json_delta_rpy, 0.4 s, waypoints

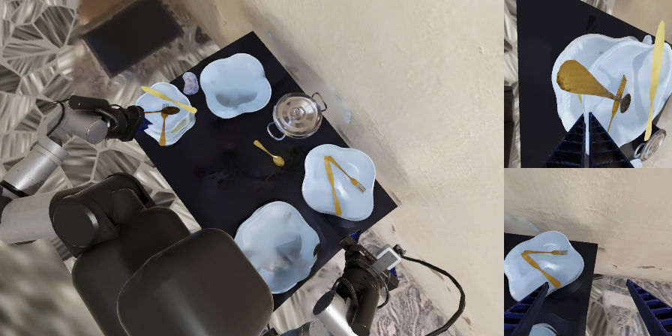R 433 -217 218, 80 14 -59, 14 -99 -4, 103. L 146 520 110, 46 12 -88, 86 20 48, 6. Camera 164 -13 1098, 15 19 -97, 78 -62 0

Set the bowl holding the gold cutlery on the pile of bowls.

{"left": {"position": {"x": -4.4, "y": 0.0, "z": -8.8}, "rotation": {"roll": 0.0, "pitch": 0.0, "yaw": 0.2}, "grip": 0.00}}
